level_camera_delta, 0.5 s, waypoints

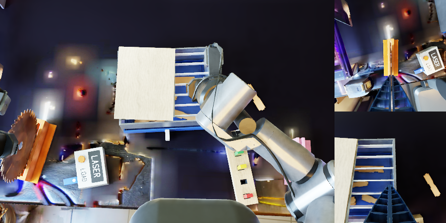R 110 1006 332, -3 88 47, 100 0 6, 0. L -384 937 166, 6 97 24, 97 0 -23, 2. Camera 1142, 0 97 25, 100 0 0

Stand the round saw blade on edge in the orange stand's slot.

R500500500 L500509502500500500498
